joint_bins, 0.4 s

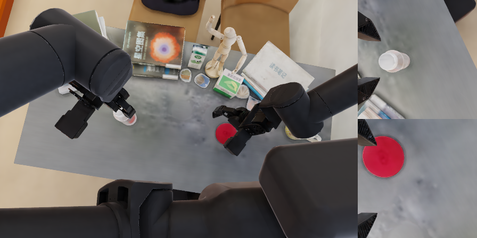R joints -101 -26 132 -141 -34 47 14, 216 -17 60, -2 24 -97, 66 73 17, 104. L joints 10 137 5 -132 -55 -54 -4, 254 332 239, -5 4 -100, 59 81 0, 65. Camera 136 190 883, 12 -5 -99, -1 -100 5

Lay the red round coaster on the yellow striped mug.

123 114 146 148 144 70 155 247 128 128 128 128 128 128 128 155
